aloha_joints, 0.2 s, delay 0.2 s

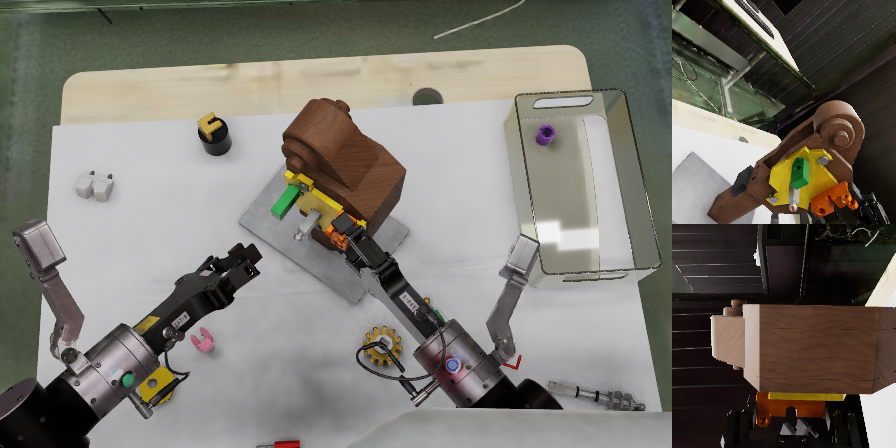R joints 14 38 -80 -105 126 -35 24, 345 46 233, 78 63 1, 1 1 -100, 60. L joints 16 76 42 -117 -99 -17 -18, 328 158 224, 70 -67 -25, -28 -57 77, 20. Camera 112 64 964, 32 -1 -95, -3 -100 0
[0.275, 1.318, 0.733, -2.034, -1.724, -0.304, -0.320, 0.29, 0.245, 0.668, -1.395, -1.834, 2.194, -0.608, 0.425, 0.85]

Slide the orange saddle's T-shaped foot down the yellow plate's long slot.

[0.275, 1.318, 0.733, -2.034, -1.724, -0.304, -0.320, 0.30, 0.244, 0.665, -1.395, -1.829, 2.194, -0.605, 0.430, 0.35]
